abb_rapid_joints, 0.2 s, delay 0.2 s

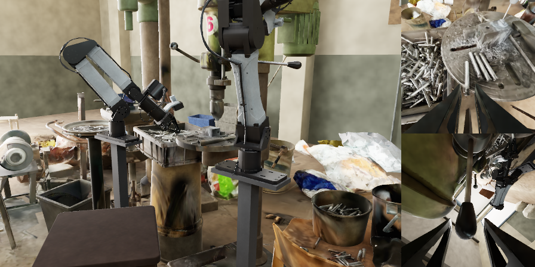R joints 6 71 101 -68 -71 101, 196 -128 634, 15 97 -20, -75 -2 -66, 58. L joints -31 52 4 5 -2 -2, 214 193 192, 65 -33 -68, -45 -89 0, 26. Camera -733 -772 486, 73 64 -22, 66 -75 0
T_ROB_R: MoveAbsJ [6.3,70.7,100.6,-68.1,-71.1,101.1], vmax, fine, tool0;
T_ROB_R: g_MoveTo 57.6;
T_ROB_L: MoveAbsJ [-30.5,52.3,4.4,4.7,-2.5,-2.1], vmax, fine, tool0;
T_ROB_L: g_MoveTo 26.3;

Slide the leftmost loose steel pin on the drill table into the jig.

T_ROB_R: g_MoveTo 58.9;
T_ROB_L: MoveAbsJ [-30.3,58.8,4.4,8.4,-2.0,-2.2], vmax, fine, tool0;
T_ROB_L: g_MoveTo 26.9;
